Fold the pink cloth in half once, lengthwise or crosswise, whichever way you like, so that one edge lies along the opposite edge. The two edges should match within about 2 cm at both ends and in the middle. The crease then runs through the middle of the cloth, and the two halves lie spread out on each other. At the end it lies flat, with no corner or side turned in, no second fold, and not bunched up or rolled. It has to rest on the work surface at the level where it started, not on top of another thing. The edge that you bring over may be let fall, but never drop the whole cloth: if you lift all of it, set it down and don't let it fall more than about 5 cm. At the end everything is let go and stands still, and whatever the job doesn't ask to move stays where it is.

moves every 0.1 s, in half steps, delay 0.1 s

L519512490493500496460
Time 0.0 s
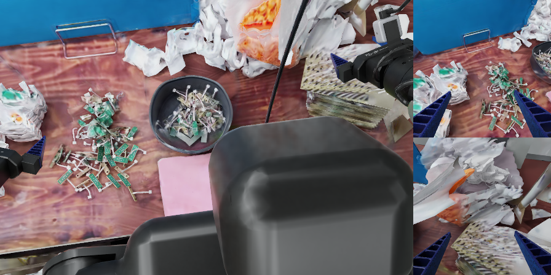C574 R585705361469560574592499539103e627677251 L406707313521558579597497476103e422677202

L537524480483498493460
L562538464474500490460
L577544457468500487460
L583550455467500486460
L583550455467500486472
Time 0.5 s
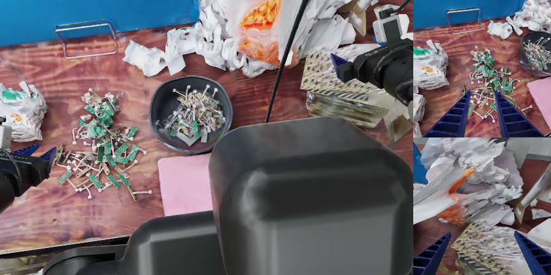C574 R585705361469560574592499539103e627677251 L422717304526572564596481482025e421675200

L583548455467500486488
L583548455467502486500
L584548458469502485500
L584548458469500485500
L583548455467500486500
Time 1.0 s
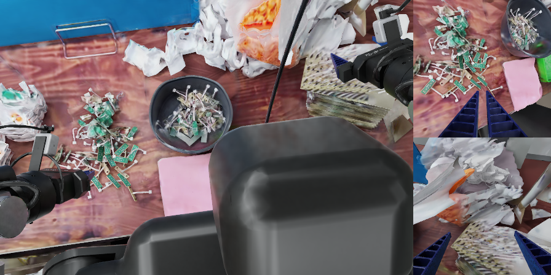C574 R585705361469560574592499539103e627677251 L445731291538584538592462493014e421677203

L582546457467500486500
L583546460468500484500
L582548457468500484500
L572544463471500486500
L562538468475498488500
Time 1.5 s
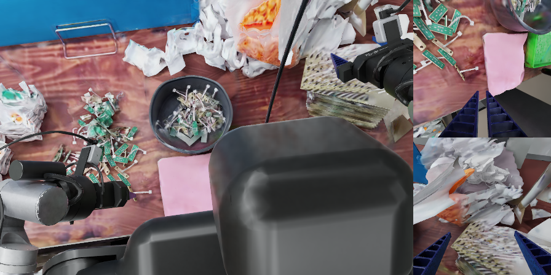C574 R585705361469560574592499539103e627677251 L465743280549586514586449507014e423682209

L545528477482498492500
L533520482488500493500
L514510492495500497500
L504504498
hold
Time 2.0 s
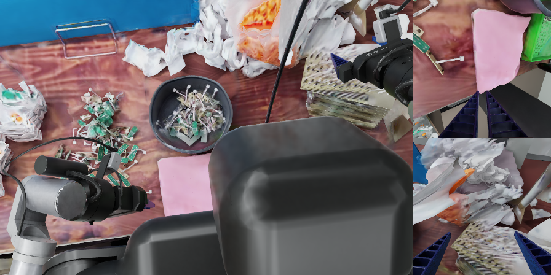C574 R585705361469560574592499539103e627677251 L471746277552585508584447512014e425685212

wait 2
L509510505498500503500
L517520507497500510500
L523530508498500512500
L526534510498500512500
L525536509498500512500
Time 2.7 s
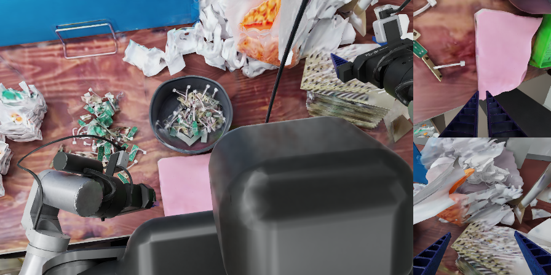C574 R585705361469560574592499539103e627677251 L474752279544589506588455514014e427688215

L520540505497500514500
L513532501497500510500
L510522499
L502516501501500503500
L503510499
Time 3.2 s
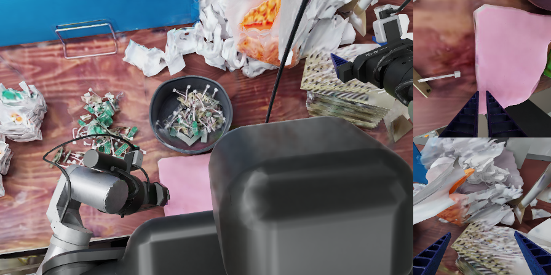C574 R585705361469560574592499539103e627677251 L477759280537593505592462514014e431691218

L503504499499500502486
L501502498497500501486
L500500500500500500491
L500500500500500500491
L501500498500500500491
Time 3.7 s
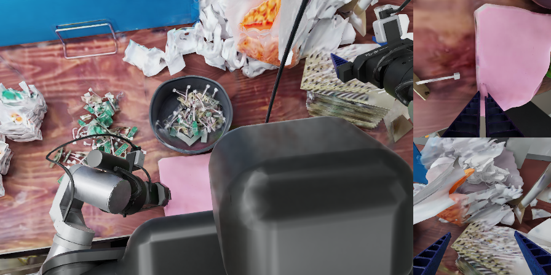C574 R585705361469560574592499539103e627677251 L477760280537593505592463514009e431691218

L500500500
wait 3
L487492495
L475484491
L464474486
L460464485
L478450483501500503491
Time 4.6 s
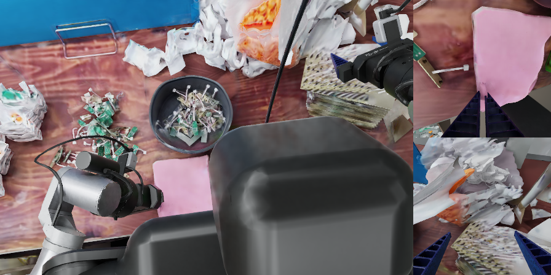C574 R585705361469560574592499539103e627677251 L472755278537593505592463514009e428689217

L498438483499500506491
L527438488499502511491e473490531
L542444499498502515491e475498560
L557456500497506517491
L562464508497506521491
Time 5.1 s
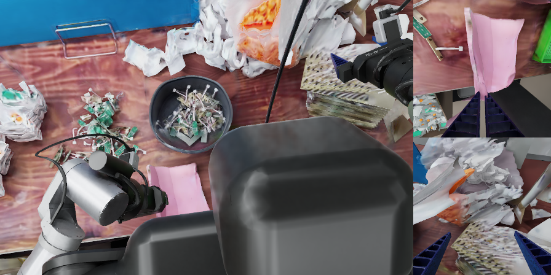C574 R585705361469560574592499539103e627677251 L479740274523597501596477517009e425687232

L572476511495504520491e502496655
L572486515497506521491
L561502514495508525491
L565510516493506524491e562464655
L552516518496504519491e565472608
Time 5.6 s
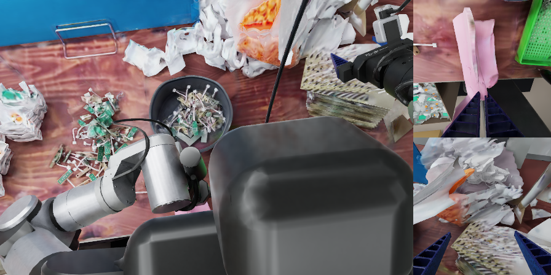C574 R585705361469560574592499539103e627677251 L498739278505600495599496516009e433685264

L541520521498502515491
L529518514497500510491
L521514512498500508491e528482539
L508510507e511480529
L502502505
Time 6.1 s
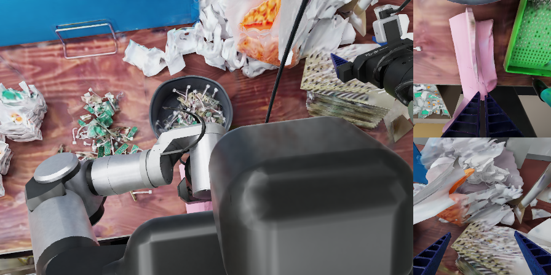C574 R585705361469560574592499539103e627677251 L504742280498600494599503515009e443682277

hold
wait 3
L503498499500500500521
L506496501500500500521
L505482503501500498516e494472527
L501470503500500496500e486458533
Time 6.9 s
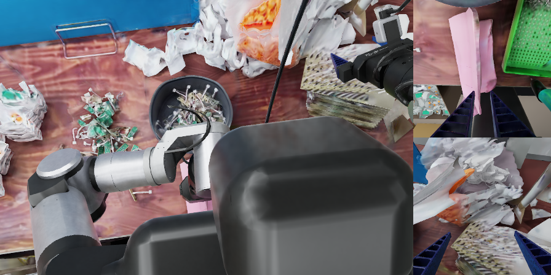C574 R585705361469560574592499539103e627677251 L505740280498600493599503516029e437678276

L483466506505502475500
L472468505507500456500
L453474501506498453500
L447480500506500453500e360438382
L437488501502498469500e395432397
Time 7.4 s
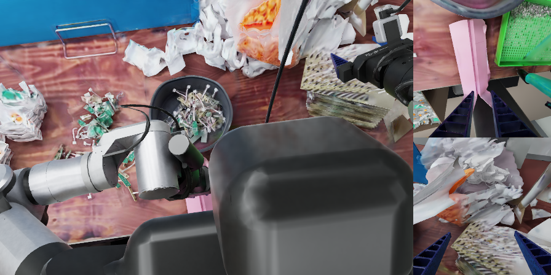C574 R585705361469560574592499539103e627677251 L495733282535594498593466513029e415667264

L434494504501496482500
L450498506502498488500
L461502503501498494500
L481500501
L493502501
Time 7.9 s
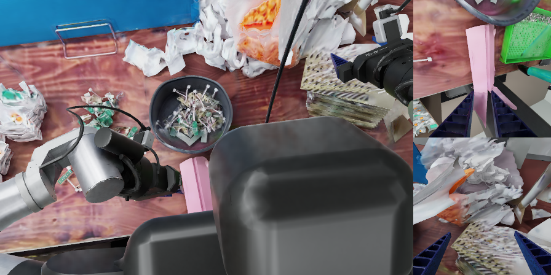C574 R585705361469560574592499539103e627677251 L486732283543590499590458513029e403657251

hold
hold
hold
hold
hold
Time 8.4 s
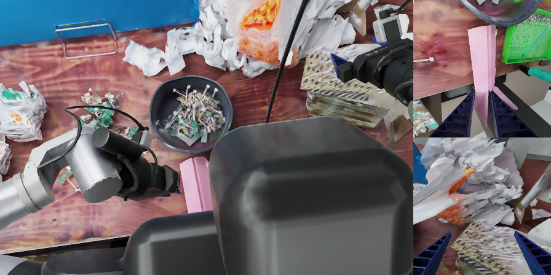C574 R585705361469560574592499539103e627677251 L486732283543590499590458514029e403657250

hold
hold
hold
hold
hold
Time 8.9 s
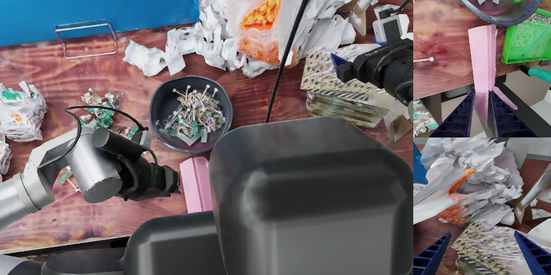C574 R585705361469560574592499539103e627677251 L486732283543590499590458514029e403657250

hold
hold
hold
hold
hold
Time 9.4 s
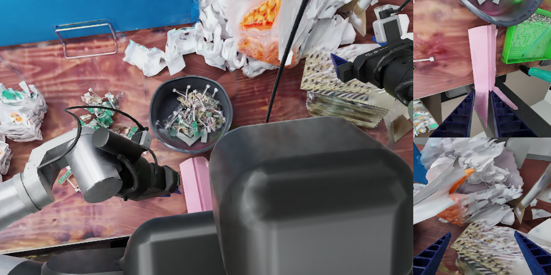C574 R585705361469560574592499539103e627677251 L486732283543590499590458514029e403657250

done
